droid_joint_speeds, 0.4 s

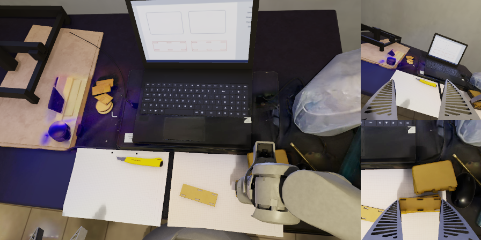R joints 28 -40 -125 -96 151 -26 -48, 536 -156 39, 20 1 -98, 4 -100 0, 98. L joints 141 -18 -10 -167 -17 31 -11, 353 260 202, 93 0 -38, 13 -94 32, 119. Camera 377 -95 812, 39 20 -90, 15 -98 -15

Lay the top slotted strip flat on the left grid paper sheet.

[0.00, 0.02, 0.00, 0.00, 0.01, 0.01, -0.03, 0.23, 0.00, 0.00, 0.00, 0.00, 0.00, 0.00, 0.00, 0.01]
